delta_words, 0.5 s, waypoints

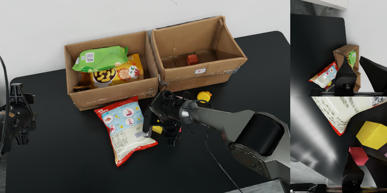R 106 775 251, 25 97 -3, 13 0 99, 34. L -299 539 243, -13 75 64, 2 -65 76, 39. Camera 800, 0 89 45, 100 0 0

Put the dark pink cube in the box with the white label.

R left 8 up 84 away 27 tipaway 7 cw 8 tipleft 10 close 7 L right 0 tipaway 0 open 1
